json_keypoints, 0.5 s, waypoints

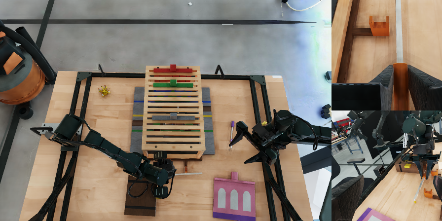R -89 -256 216, -54 84 -10, 82 49 -29, 80. L -146 -7 32, 4 -63 -77, -100 -5 -1, 14. Camera -297 12 1047, 41 1 -91, 2 -100 0
{"right": {"points": [-24.5, -356.4, 227.9, -130.0, -280.5, 230.8, -48.1, -231.3, 201.8]}, "left": {"points": [-150.6, 68.8, 125.1, -162.7, -8.0, 32.1, -129.1, -6.4, 32.5]}}

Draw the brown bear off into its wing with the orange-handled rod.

{"right": {"points": [-24.5, -356.4, 227.9, -129.9, -280.5, 230.7, -48.1, -231.3, 201.6]}, "left": {"points": [-164.6, 67.5, 128.2, -167.8, -10.2, 36.2, -147.9, -8.7, 36.5]}}
